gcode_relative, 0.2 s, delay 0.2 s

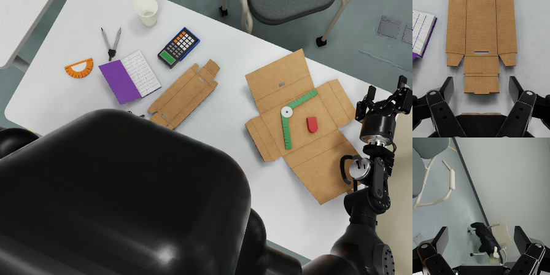R 553 -359 221, 99 12 -11, 15 -36 92, 87. L 199 191 31, 53 -18 -83, -32 -95 1, 76. Camera 89 -55 1047, 15 7 -99, 44 -90 0

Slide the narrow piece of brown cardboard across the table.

T2 G91 G1 X0.2 Y-0.1 Z-3.6 A0.1 B-0.2 C-0.1 S75.7
